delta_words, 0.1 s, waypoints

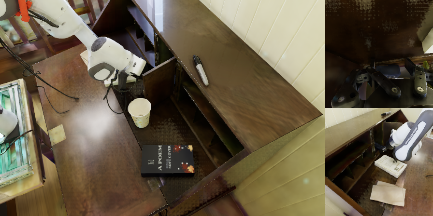R -15 776 652, 65 75 9, -13 0 99, 72. Camera 778, 0 84 55, 100 0 0

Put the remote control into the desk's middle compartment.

R left 16 up 13 near 8 tipaway 0 close 40
